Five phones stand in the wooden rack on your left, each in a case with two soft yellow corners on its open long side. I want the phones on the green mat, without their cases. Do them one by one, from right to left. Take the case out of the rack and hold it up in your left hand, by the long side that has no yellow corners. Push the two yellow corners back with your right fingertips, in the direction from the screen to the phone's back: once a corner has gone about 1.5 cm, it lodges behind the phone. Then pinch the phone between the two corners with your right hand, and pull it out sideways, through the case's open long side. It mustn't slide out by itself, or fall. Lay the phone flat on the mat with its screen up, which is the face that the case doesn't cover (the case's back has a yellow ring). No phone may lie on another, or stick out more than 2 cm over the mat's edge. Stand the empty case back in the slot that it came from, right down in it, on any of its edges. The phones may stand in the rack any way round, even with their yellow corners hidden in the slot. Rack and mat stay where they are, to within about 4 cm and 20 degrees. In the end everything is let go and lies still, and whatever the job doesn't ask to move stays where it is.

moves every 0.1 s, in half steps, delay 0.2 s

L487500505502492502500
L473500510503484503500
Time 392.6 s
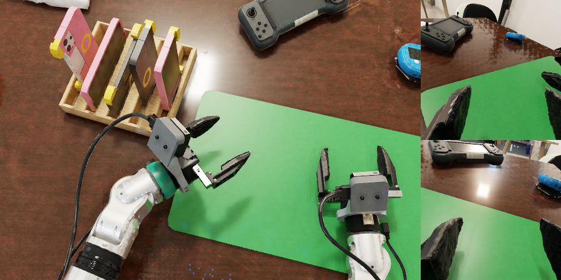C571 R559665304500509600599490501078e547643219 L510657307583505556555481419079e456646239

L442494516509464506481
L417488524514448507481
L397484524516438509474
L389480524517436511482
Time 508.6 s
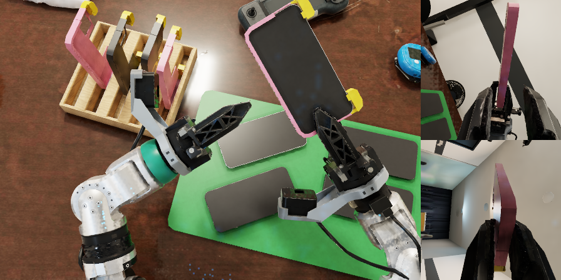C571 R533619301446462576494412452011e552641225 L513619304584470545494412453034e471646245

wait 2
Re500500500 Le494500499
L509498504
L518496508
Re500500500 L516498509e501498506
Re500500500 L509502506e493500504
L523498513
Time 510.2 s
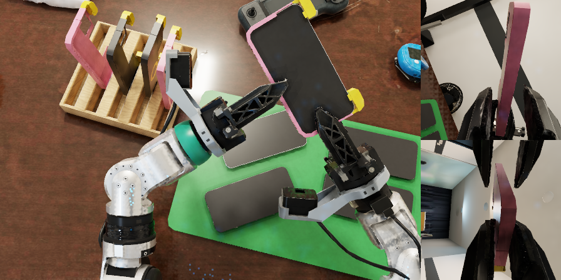C571 R533619301447462576494412452011e552641225 L524616309584469545493412453034e474643250

L502498502502500502480
L502498502502500502490
L502498502500500502490
L502498502500500502490
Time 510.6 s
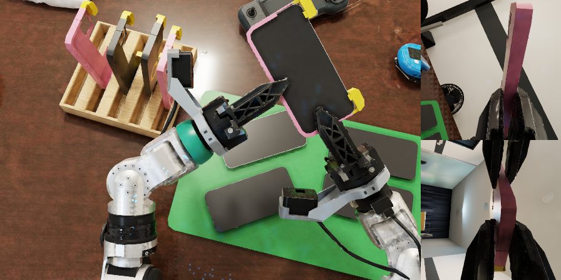C571 R533619301447462576494412452011e552641225 L524616309584470545494412453011e474643250

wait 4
R496502499
hold
hold
hold
R498502498498498500536
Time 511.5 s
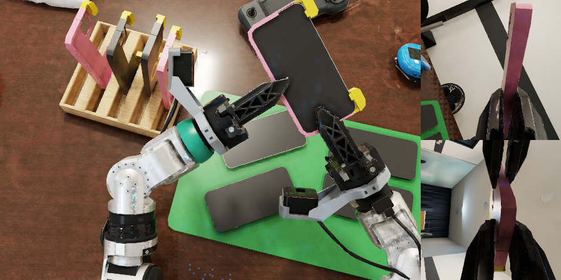C571 R534619302447462576494413452011e552641225 L524616309584470545495412452011e475643250

R498502498500498500536
R502502502498500498527
R505502503498504498507 L498494498
R505504503 L498494498
R506502501 L498496498
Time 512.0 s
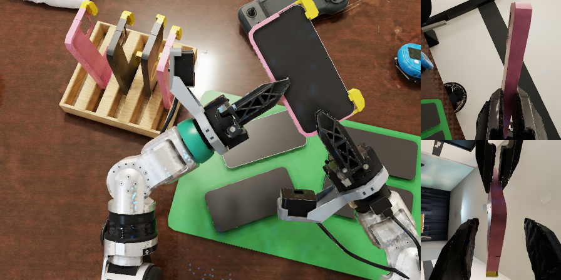C571 R533618301446462575495413451045e552641225 L524616310584472546496412453011e475643250

R504502501
R504502499
R504504499
R512508487
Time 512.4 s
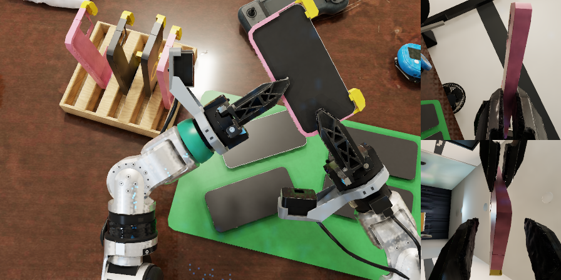C571 R533618301446462575494413452045e552641225 L524616310584471545495412453011e475643250

R517514476
R531522454498498502500
R542526440497496505500
R541522450475486518500 L500500498502502500490
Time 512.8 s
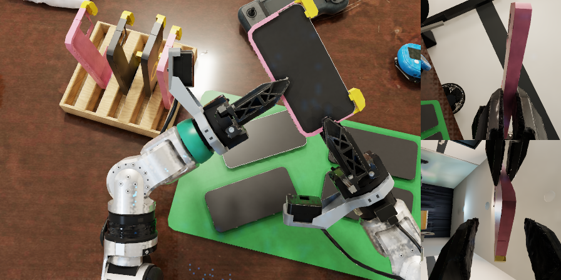C571 R536621298447463577494412453045e553641222 L524616309584471545495412453011e475643250

R534514468453478530500 L501500496504502501490
R526508478437472542500 L500500482514512507490
R522506479432472547500e550470483 L499504467523520513490
R519502475430472548500e557460478 L491510449535530521490
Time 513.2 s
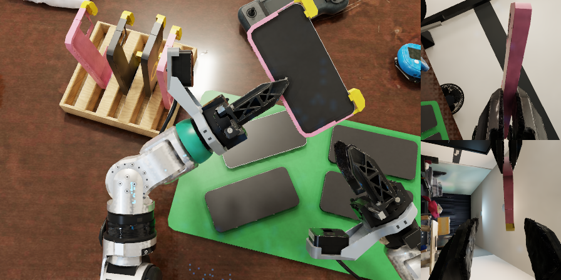C571 R543626291445473579507404472045e558639216 L524615309585469543493413450011e473643251

R517506476427472550500 L488512435542538524490
R515502474425472553500 L481520428547542527490
R515502472425472553500 L476524427549542526490
R506500470425474551500 L468526429549540526490
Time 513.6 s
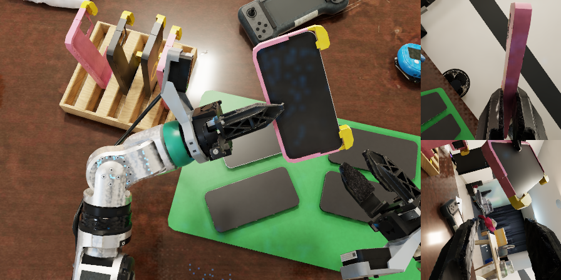C571 R546627287436492576532407518045e568632212 L522616300594472519492426434011e464642254

R498498472425476551500 L465526430548538524490
R484494473425474549500 L458528439546536523490
R477492476427474548500 L456528448545532521490
R472486475426474547500 L465522469534520515490
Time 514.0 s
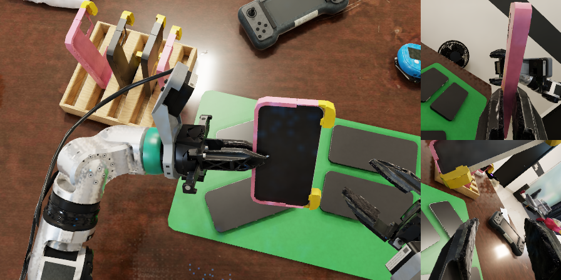C571 R546627282424506565548438562045e576622210 L516620286598487486481446418011e452637257

R472482475426474547500 L476514485522512509490
R474476475426474545500 L486506501511502504490
R474474475426474545500 L490504510507496503490
R481472478433476539500 L493498516504492501490
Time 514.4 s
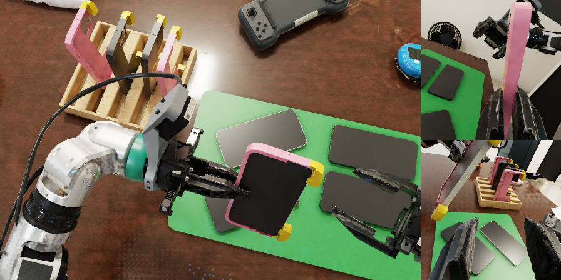C571 R541625277412508547546487588045e579615211 L512624278595498469471459414011e446634257

R483474479440478535500 L493500516502492502490
R493482487460486523500 L494500518502492502490
R499488494476494513500 L494500518502492502490
R504492499491500504500 L493500516502492502490
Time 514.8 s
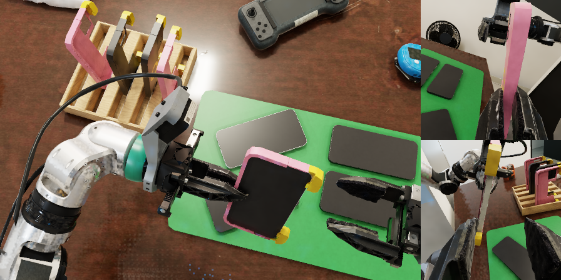C571 R537620273405502531529532590045e581611214 L511624277595499468470460413011e445634257

R507494503 L496498511
R507494505 L497500507
R509496504
R509496504
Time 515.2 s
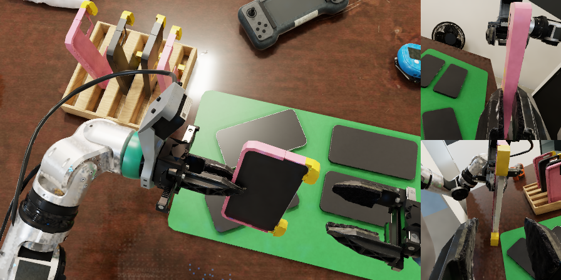C571 R536620272404499528525541588045e581610214 L511624279596500471473460412011e445634257

R507496505
R507496505
R505498503
R505500503
hold
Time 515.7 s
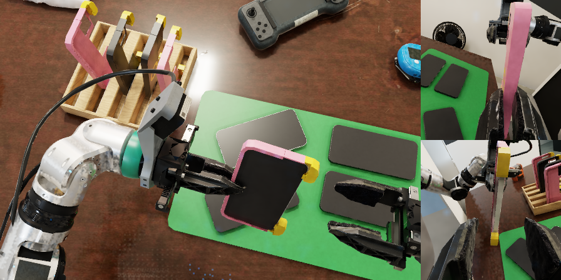C571 R537619273404500529526540588045e581610214 L511624279596500471474460412011e445634257

hold
hold
hold
L502500498e508506498
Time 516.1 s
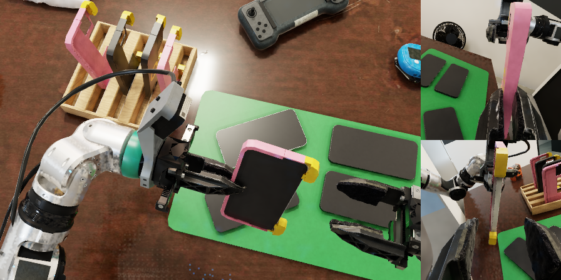C571 R537619273404500529527540588045e581610214 L511624279596500471474460412011e445634257

L502500498502502500490e524518497
Le540526496
L498500502500500500490e536522496
L499500504e522512497
hold
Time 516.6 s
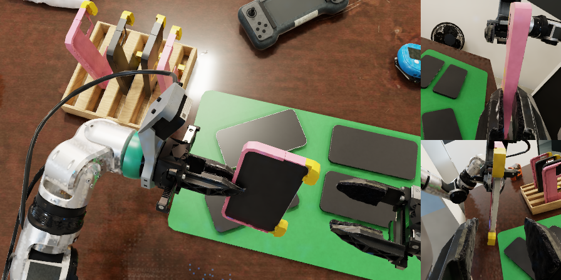C571 R537619273404500529527540588045e581610214 L511624279596500471473461412011e449636256

L502498498
L503496495
L502498498
L502498498
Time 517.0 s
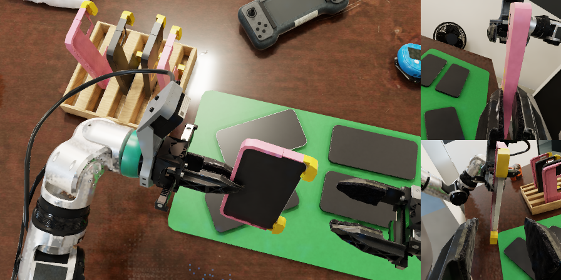C571 R537619273404500529527539588045e581610214 L510624280596500471474461412011e450637256

hold
hold
hold
hold
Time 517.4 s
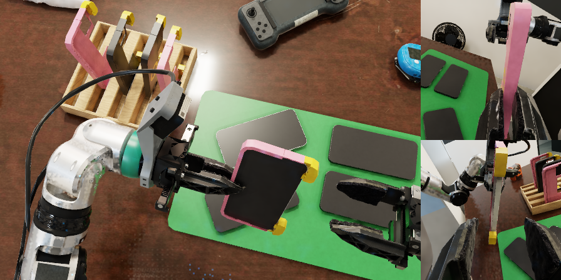C571 R537619273404500529527539588045e581610215 L511624279596500471473461412011e451637256

R491490508
R484482514
R467462528499502504500
R455450538500502508500
R461460545498500509500
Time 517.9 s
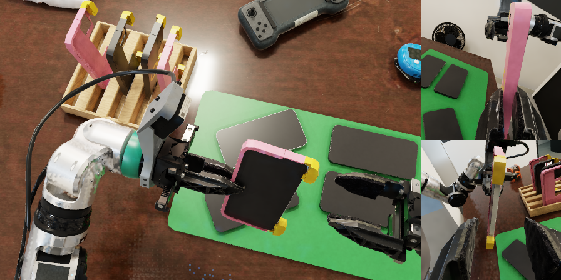C571 R536617275405501530528538588045e581610217 L511624279596499471473461412011e451637256

R474482549495500507500
R494508550493502504500
R507522550494502499500
R509526535495504497500
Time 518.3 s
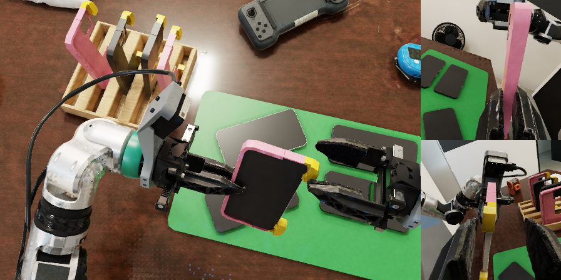C571 R529610283404496529525538589045e579611224 L511624279596499471473461412011e451637256

R509522521
R499514484
R491506457
R480520437
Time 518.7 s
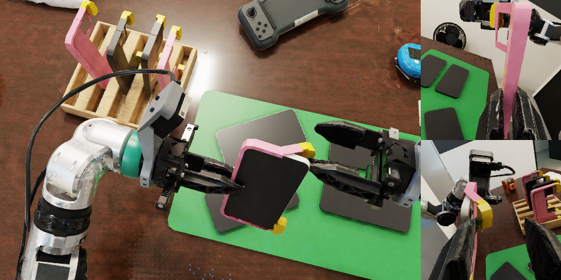C571 R530613288405497531527540588045e578613228 L511624280596500471474461412011e451637256

R474532434505496503500
R474558444505496503500
R476578454506498501500
R477590460
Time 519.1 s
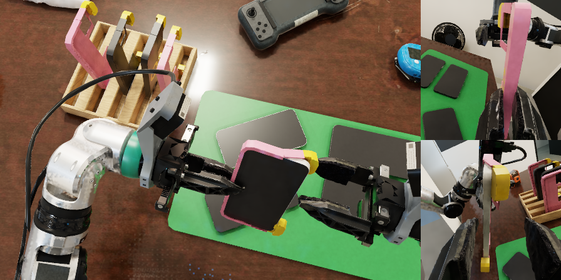C571 R528620278405497531527542587045e579615219 L510624279596499471473461412011e451637256

R478592462
R488572490
R495556513
R503540532
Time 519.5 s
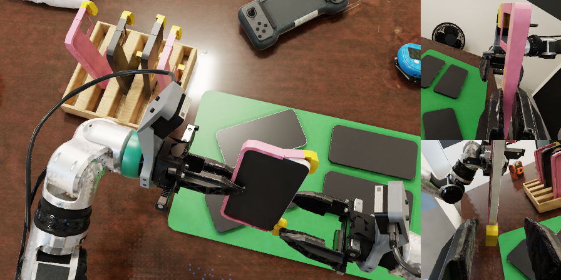C571 R525634272405496531527540588045e575623215 L511624279596499471473461412011e451637256

R506534536
R507522523
R504510507
R495484478
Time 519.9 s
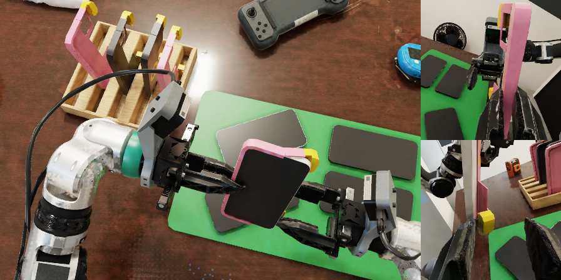C571 R525640278405495531527538588046e572627219 L511624280596500471474461412011e451637256

R491464459
R482438465500498502495
R474420485501496504495
R473422506501496504486
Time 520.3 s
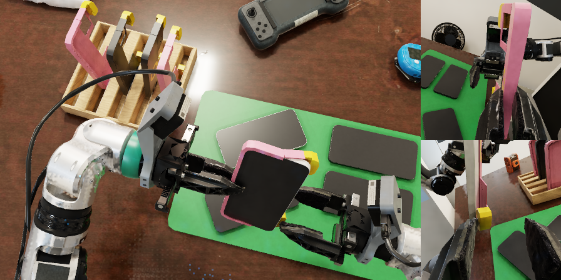C571 R526638275405499532529539587045e574624217 L511624279596499471473461412011e451637256

R474430514499498504489
R476456513497500505494
R477476507
R484490503497498503469
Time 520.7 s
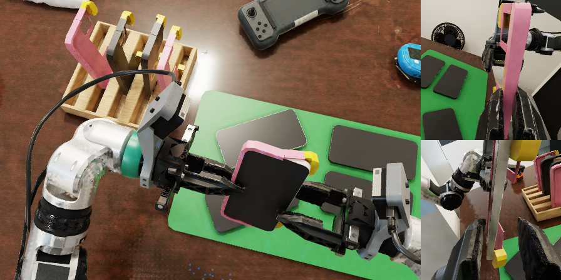C571 R523625276405498531528538588031e577620218 L511624279596499471473461412011e451637256

R489494498498498502470
R493500497498498502484
R496500499498500502493
R496500499498500502493
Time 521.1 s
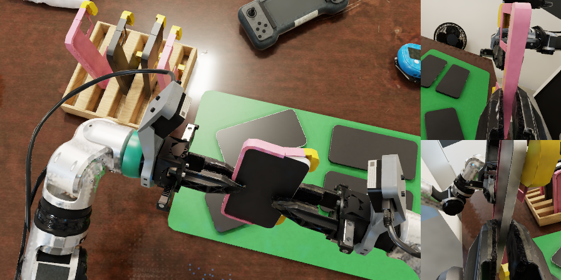C571 R521623277405497530527539588007e577619219 L511624280596500472474461412011e451637256

R496500499498500502493
R496500499
hold
hold
hold
